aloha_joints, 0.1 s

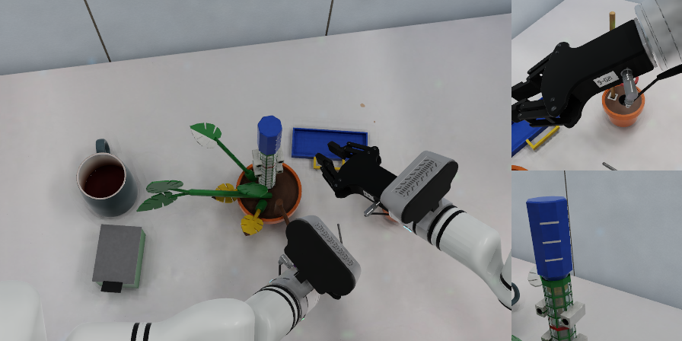R joints 14 87 -134 -83 -9 -4 55, 450 -125 140, 71 56 -42, 61 -79 -2, 21. L joints -53 -115 151 99 -14 -62 -47, 302 -115 118, 42 -49 -76, -82 -56 -9, 15. Camera 102 23 1030, 35 -4 -94, -11 -99 0
[-0.923, -1.998, 2.644, 1.725, -0.242, -1.090, -0.824, 0.25, 0.247, 1.525, -2.343, -1.456, -0.160, -0.061, 0.959, 0.33]

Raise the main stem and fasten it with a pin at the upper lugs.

[-0.999, -1.958, 2.570, 1.801, -0.366, -1.215, -0.805, 0.00, 0.247, 1.525, -2.343, -1.456, -0.160, -0.061, 0.959, 0.34]
